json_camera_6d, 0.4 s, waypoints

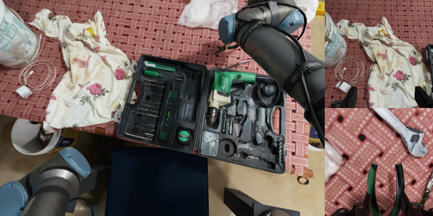R 328 -303 775, 4 24 97, 51 83 -22, 46. L -458 -147 386, 12 -23 97, 99 13 -9, 88. Camera 737, -6 -24 -97
{"right": {"position": [0.328, -0.303, 0.775], "rotation": [0.860, -0.503, 0.086, 0.509, 0.831, -0.223], "gripper": 0.046}, "left": {"position": [-0.458, -0.147, 0.386], "rotation": [0.104, -0.964, -0.244, 0.988, 0.129, -0.089], "gripper": 0.088}}

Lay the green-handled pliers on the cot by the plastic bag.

{"right": {"position": [0.329, -0.298, 0.792], "rotation": [0.860, -0.502, 0.085, 0.508, 0.832, -0.223], "gripper": 0.006}, "left": {"position": [-0.458, -0.147, 0.386], "rotation": [0.104, -0.964, -0.244, 0.988, 0.129, -0.089], "gripper": 0.088}}
